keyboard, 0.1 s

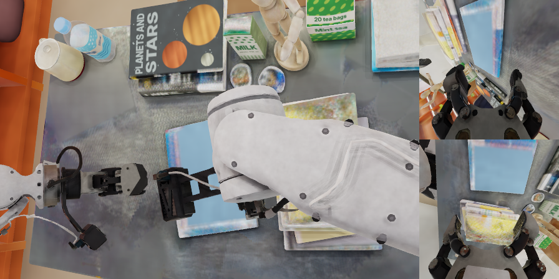R -182 582 33, -35 94 -8, -22 0 97, 120. L -427 659 34, 69 72 6, -72 69 -6, 91. Camera 754, -38 91 15, 92 38 0

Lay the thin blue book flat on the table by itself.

R> d1 L> a3 r7 s1 z9
